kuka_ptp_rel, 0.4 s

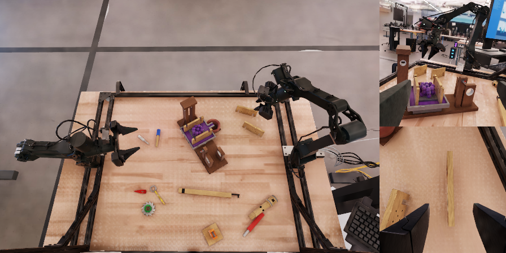R joints -70 82 49 -39 -23 -49, 252 -300 106, 14 47 -87, 95 -31 -1, 39. L joints -2 0 2 1 -17 -6, 37 226 221, 23 -97 5, -97 -23 12, 80. Camera -298 5 1043, 43 1 -90, 1 -100 -1

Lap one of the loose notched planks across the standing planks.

R: PTP_REL {A1 0.62, A2 1.24, A3 -0.85, A4 2.43, A5 -0.14, A6 0.60}
R: GRIP(32.0)
